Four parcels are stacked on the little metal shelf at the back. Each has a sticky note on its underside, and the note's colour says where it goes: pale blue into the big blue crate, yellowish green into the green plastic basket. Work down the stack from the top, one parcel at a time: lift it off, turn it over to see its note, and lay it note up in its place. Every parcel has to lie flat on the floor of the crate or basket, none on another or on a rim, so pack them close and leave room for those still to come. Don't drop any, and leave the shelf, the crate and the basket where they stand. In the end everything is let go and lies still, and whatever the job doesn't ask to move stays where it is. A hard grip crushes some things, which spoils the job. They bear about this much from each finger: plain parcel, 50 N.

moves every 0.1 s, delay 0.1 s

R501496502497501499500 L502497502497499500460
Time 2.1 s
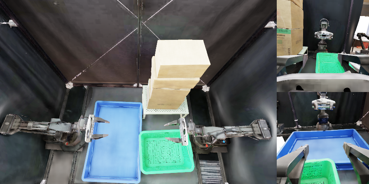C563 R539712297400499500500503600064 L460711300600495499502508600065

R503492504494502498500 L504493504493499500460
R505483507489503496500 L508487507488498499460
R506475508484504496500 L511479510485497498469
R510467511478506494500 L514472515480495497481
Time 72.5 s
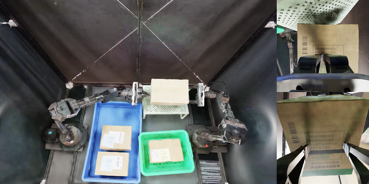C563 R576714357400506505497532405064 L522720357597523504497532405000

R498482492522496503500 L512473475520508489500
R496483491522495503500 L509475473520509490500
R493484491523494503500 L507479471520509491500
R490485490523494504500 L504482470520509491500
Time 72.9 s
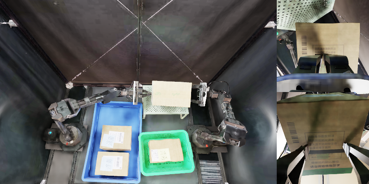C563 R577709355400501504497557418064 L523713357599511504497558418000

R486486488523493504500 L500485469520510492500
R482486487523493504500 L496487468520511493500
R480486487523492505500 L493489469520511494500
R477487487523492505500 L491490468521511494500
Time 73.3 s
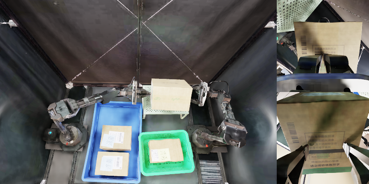C563 R575706353400497500498573432064 L521710355600504500497574433000

R476487486524492504500 L490491466521511494500
R474488486524492504500 L488493465521511495500
R473489486524492504500 L487494464522511495500
R472489486524491504500 L487496464522512496500
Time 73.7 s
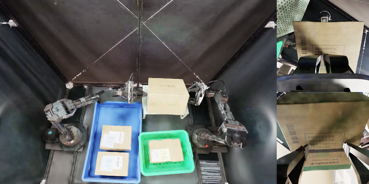C563 R568704349401495490499590456064 L514707351600499493498590456000

R472489486524491503500 L487499464522512497500
R472490485524491503500 L487500464521512498500
R472490484524492503500 L487501465521511498500
R473490484524492503500 L488502467521511498500
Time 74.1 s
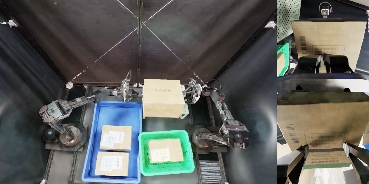C563 R562703346402497483501597477064 L508706347599498485498597477000

R474490484524491503500 L489503469522511498500
R474489483524491503500 L489505470522511499500
R474489481524491502500 L490506472521510500500
R475490481524491502500 L491507475521509501500
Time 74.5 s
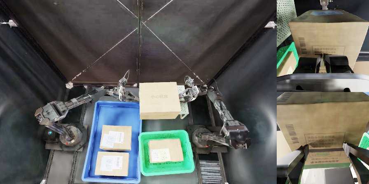C563 R556702342403503476501600506064 L501705341597501474500600507000

R476490480524491502500 L491507477521509501500
R476490479524491501500 L491507479521508501500
R475490479524491501500 L491506482521507501500
R476490479524490501500 L491505484520507501500
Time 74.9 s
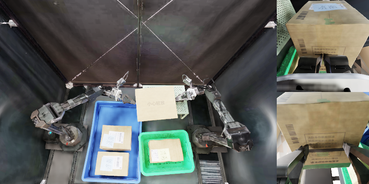C563 R551701339405512472502595531064 L496706336594511467501595532000

R476491478524490501500 L491503486520506501500
R476491478523490500500 L492503488520506501500
R477492479523491500500 L492503490520505501500
R477492479523491499500 L492502491521504501500
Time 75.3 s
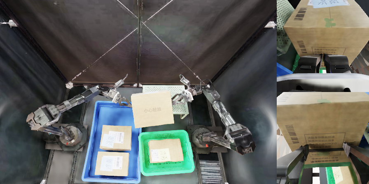C563 R546701335407523470503584554064 L492708332590522463502584555000

R477493479523492499500 L492500491521504501500
R477494481523492499500 L492500491520504501500
R477494483523493499500 L492500490520504501500
R477494485522493499500 L493500489521504502500
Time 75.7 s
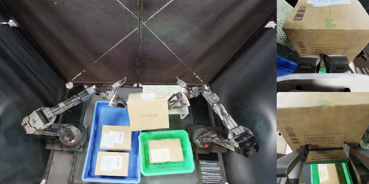C563 R542702331411534471503569572064 L487709330588533465502569572000

R477494485522493499500 L493500489521504503500
R477495487522494498500 L494500489521504503500
R477495488522495498500 L494500490521504502500
R477494490523496498500 L494500491521504502500
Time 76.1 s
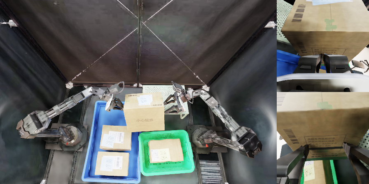C563 R536704327416549477503546589064 L481710328583548473502546589000

R477495491522497498500 L494501490521504503500
R477495493522497498500 L495502490520503504500
R478494494521498499500 L496501490519503503500
R482491496514499501500 L500501492513502501500
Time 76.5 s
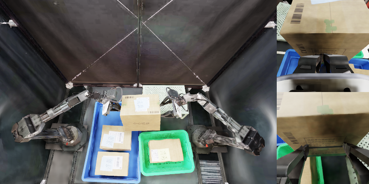C563 R532706325421561488502522598064 L477711327579560484503521598000

R483491498512499502500 L502500493510501501500
R484492499511500502500 L502500494509501501500
R483493499511500502500 L502499493509501501500
R483493499511500502500 L502498493509502500500
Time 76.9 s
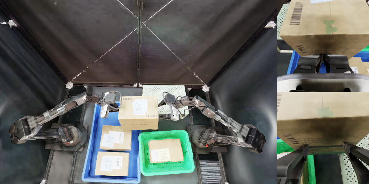C563 R530707324423564494502510599064 L474712327577564491503510599000

R486494500509500502500 L503497495507501500500
R488494501506500503500 L504497496504501500500
R489492502503500504500 L506497496
R490492502502501504500 L507497496
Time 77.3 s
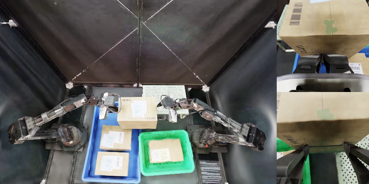C563 R528708324425566500501502600064 L473712327575566496504502600000

R491493502501501503500 L508496496
R491493501501500503500 L508495495499501497500
R491493501501500504500 L508495495499501497500
R491493501501500504500 L508495495500501497500
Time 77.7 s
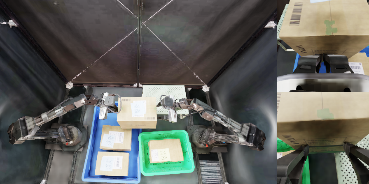C563 R528708324425566500501501600064 L473712327574567497503501600000

R491493501500500503500 L508495495499501497500
R491493501500500503500 L508496495499501497500
R492492501500500504500 L508496495499501497500
R491492501500500504500 L509496495499501497500
R492492501500501504500 L509496495499501497500
R492493501501500503500 L509496495499501497500
R492493501501500503500 L509496495
R492493501501500503500 L509496495499501497500
R484493502 L502496497499501497500
R477494503501500501500 L495496499499501497500
R463494506501501499500 L483499503499501497500
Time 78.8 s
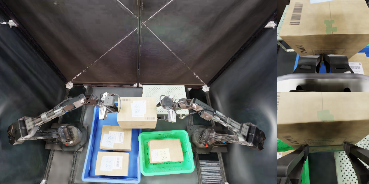C563 R526710324426567500501501600064 L471711327575566497504501600000

R455493508501501499500 L474502506
R451492508501501499500 L470503508498502498500
R451491507502500499500 L471504507498502498500
R453490506502500499500 L472504507497502498500
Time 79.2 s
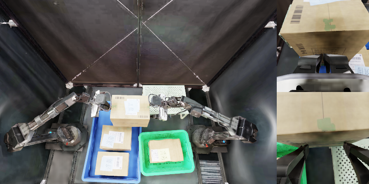C563 R514713328432574501502501600064 L459711331576565498505499600000

R454489505502500500500 L474505506497502498500
R455488504502500501500 L475505506497502498500
R456489503502499501500 L476506506497501498500
R457490503502499501500 L476508507497501498500
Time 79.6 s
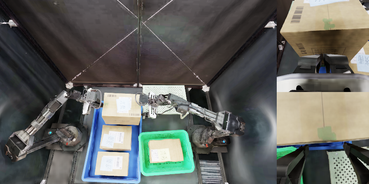C563 R502716331439579502503501600064 L447712335575566498505498600000

R458491502502499501500 L477511507497502498500
R464502500503500502500 L482522506497502497500
R470511499503499504500 L488532504497501497500
R478504497502499505500 L496525501497501497500
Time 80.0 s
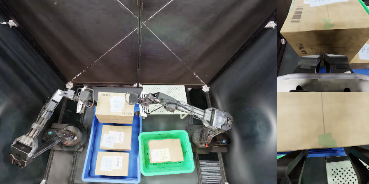C563 R493722334444583502505500600064 L438718338575566497506497600000

R484508496502499506500 L501527500496500497500
R488516495502499507500 L505534499496500497500
R489512496503499507500 L506530499497500498500
R489514496502499507500 L505531500497500498500
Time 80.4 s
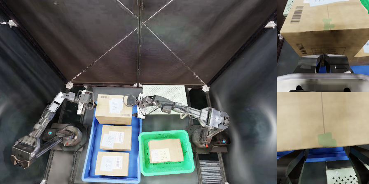C563 R492730334444583503505500600064 L436727338575566498506497600000

R490520497502499506500 L505536499497500498500
R490514497502499506500 L505531499496500498500
R489514497502499506500 L504532500496499498500
R489514497503499506500 L504533498497499498500
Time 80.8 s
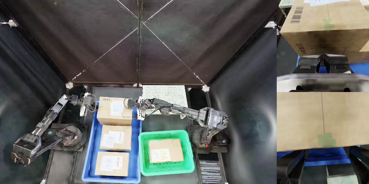C563 R492742334444583503505500600064 L436739339575567497507497600000

R489513497503499506500 L503532499497499498500
R489509497503499506500 L503527498496499498500
R489505497502498506500 L503523498496499498500
R489500497502498506500 L503520497496499498500
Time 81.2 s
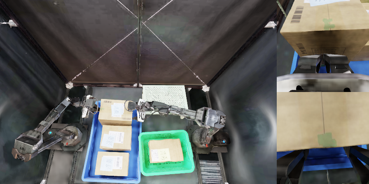C563 R492752334444583503506500600064 L436748339575567497506497600000

R489496497503498506500 L503515497497499498500
R489493499503499507500 L503512498497499498500
R489492499503499506500 L503511498497499498500
R489491498503499506500 L503511497497499498500
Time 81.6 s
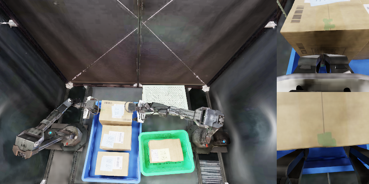C563 R492755334444583503506500600064 L436752339575567497506497600000

R489491498503498506500 L503508497497499498500
R491493499503498505500 L503508497497499499500
R493495499502499504500 L503508496497500499500
R493495499502499503500 L504506496497500498500
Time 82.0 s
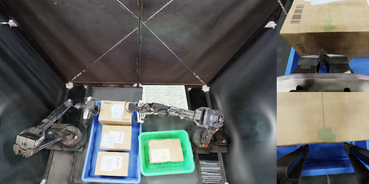C563 R491756334442582504506499600064 L436754340574567499505496600000

R493494499502499503500 L504504495497500498500
R493493499502499503500 L504503495497500498500
R493493499502499503500 L504503495497501498500
R493492499502499503500 L504503494496501498500
R493493499502499503500 L504503495497500498500
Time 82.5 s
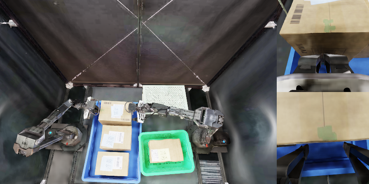C563 R491756334442582504506499600064 L436755340574567499505496600000

R493492499502499503500 L504503494496500498500
R493493499502499503500 L504503494497500498500
R493492499502499503500 L504502495497500498500
R493493499502499503500 L504503495497500498500
R493492499502499503500 L504503494496501498500
R493493499502499503500 L504503494496501498500
R493492499502499503500 L504502495497501498500
R493493499502499503500 L504503494497501499500
R499494500502499502500 L499503494497500499540
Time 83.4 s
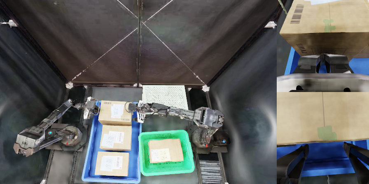C563 R491756334442582504506499600064 L436755340574567499505497600000

R505495501 L494504494497499500540
R505491501 L493501493497499500540
R503483505 L493498496497499501533
R503464507502500503500 L492484497497499501520
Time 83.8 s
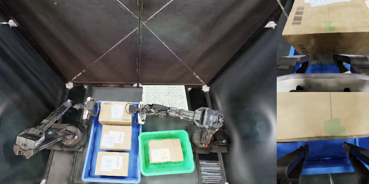C563 R493758332444583502504500600064 L435753339575566498505497600050

R504450507502500503500 L491471499497499501508
R505438508503501504500 L490460501
R506433510503502505500 L488456501
R507433510503502504500 L488454501
